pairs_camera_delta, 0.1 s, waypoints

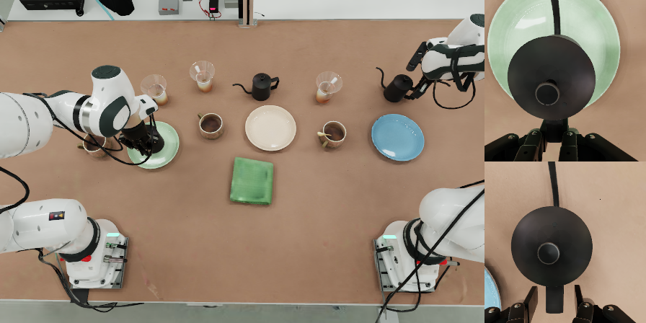R 678 -270 1133, 1 35 94, 59 -76 28, 46. L -341 -34 1016, 0 54 84, 100 5 -3, 18. Camera 1041, -1 -35 -94

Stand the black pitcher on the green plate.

R: position x=+0 y=+1 z=-2 rotation rx=-0.2 ry=+0.2 rz=+0.5 grip=-1 | L: position x=-3 y=+8 z=+27 rotation rx=+2.1 ry=-1.1 rz=-3.6 grip=-18
